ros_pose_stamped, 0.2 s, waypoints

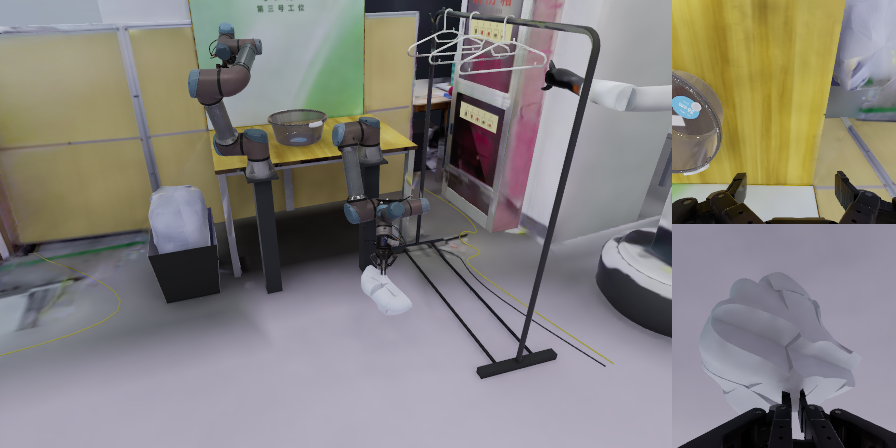R -623 -134 429, -64 28 -72, -36 -93 -4, 10. L 379 360 1165, 46 -1 -89, 1 100 -1, 88. Camera -2193 572 1614, 84 -26 -47, -31 -95 -2
right_pose: {position: {x: -0.6234, y: -0.1337, z: 0.4295}, orientation: {x: -0.912, y: 0.163, z: 0.366, w: 0.086}}
right_gripper: {position: 0.0096}
left_pose: {position: {x: 0.3785, y: 0.3601, z: 1.1652}, orientation: {x: 0.001, y: 0.971, z: -0.005, w: 0.239}}
left_gripper: {position: 0.0875}

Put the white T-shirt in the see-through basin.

right_pose: {position: {x: -0.5870, y: -0.1108, z: 0.5252}, orientation: {x: -0.905, y: 0.200, z: 0.360, w: 0.112}}
right_gripper: {position: 0.0001}
left_gripper: {position: 0.0876}
